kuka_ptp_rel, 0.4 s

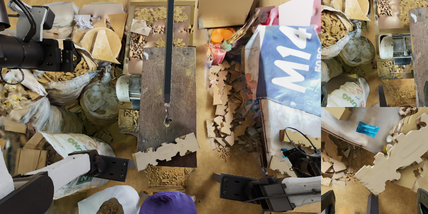R joints -64 137 35 23 -2 -5, 122 -511 215, 12 -17 -98, -85 -52 -1, 84. L joints 14 77 98 -84 5 10, 270 322 708, 46 3 -89, 4 -100 -1, 98. Camera 58 -2 1123, 26 11 -96, 14 -99 -7

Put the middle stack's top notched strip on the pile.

R: PTP_REL {A1 -1.30, A2 1.75, A3 2.28, A4 -0.28, A5 0.29, A6 2.23}
R: GRIP(85.0)
